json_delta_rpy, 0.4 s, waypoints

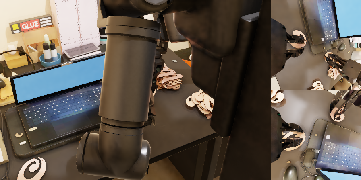R 431 -32 18, -7 26 -96, 96 27 0, 23. L 268 96 35, 51 -14 -85, -26 -96 0, 20. Camera -487 483 838, 70 -37 -61, -46 -89 0

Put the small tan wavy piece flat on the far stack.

{"right": {"position": {"x": 0.0, "y": 0.3, "z": 0.3}, "rotation": {"roll": -0.1, "pitch": 0.0, "yaw": -0.1}, "grip": 0.20}, "left": {"position": {"x": -0.1, "y": 0.0, "z": -0.1}, "grip": 0.00}}
